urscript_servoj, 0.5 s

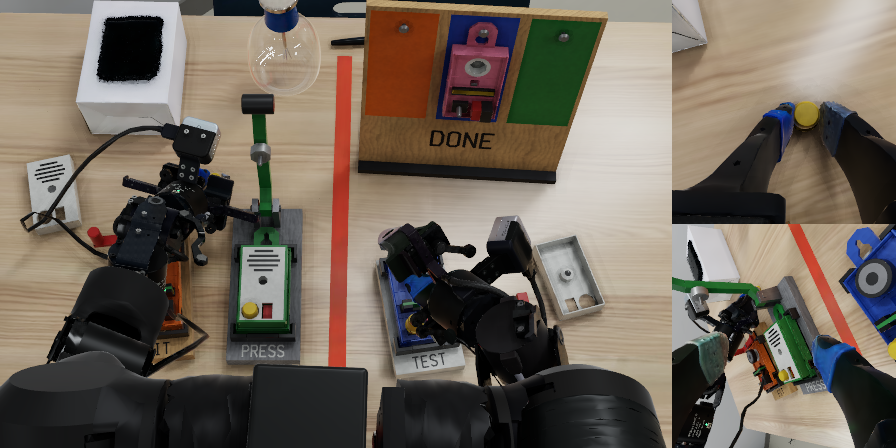R joints -20 8 -2 114 68 -27 -40, 266 -67 152, 65 47 -59, -39 -47 -80, 54. L joints -33 -10 24 27 -17 -12 9, 423 155 16, 68 -19 -70, -27 -96 0, 16. Camera -99 -8 1012, 42 1 -91, 2 -100 0
servoj([-0.3485, 0.1422, -0.0436, 1.9826, 1.1789, -0.4726, -0.6937]) # right
rq_move(105) # right
servoj([-0.5682, -0.1793, 0.4157, 0.4725, -0.2923, -0.2118, 0.1586]) # left
rq_move(210) # left

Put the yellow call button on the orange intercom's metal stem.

rq_move(103) # right
servoj([-0.2109, -0.3424, 0.3029, 1.2277, -0.3845, -0.0534, 0.5261]) # left
rq_move(255) # left
